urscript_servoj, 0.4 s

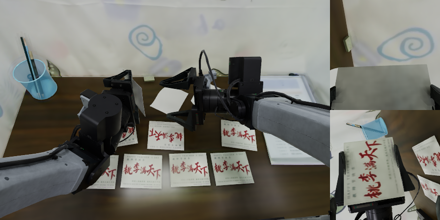R joints -1 91 44 0 -66 65, 333 -81 145, 29 91 -31, -41 -17 -90, 98. L joints -36 96 33 47 -17 -104, 384 16 130, 92 -29 -27, 31 7 95, 89. Camera 62 -15 580, 48 -11 -87, -11 -99 6
servoj([-0.0154, 1.5892, 0.7594, -0.0019, -1.1492, 1.1283]) # right
rq_move(1) # right
servoj([-0.6223, 1.6822, 0.5719, 0.8168, -0.3037, -1.8187]) # left
rq_move(24) # left

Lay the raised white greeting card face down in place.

servoj([-0.2450, 1.6176, 1.0608, -0.8044, -1.1707, 0.2370]) # right
rq_move(0) # right
servoj([-0.5526, 1.6208, 0.6166, 0.6339, -0.2206, -1.5854]) # left
rq_move(31) # left
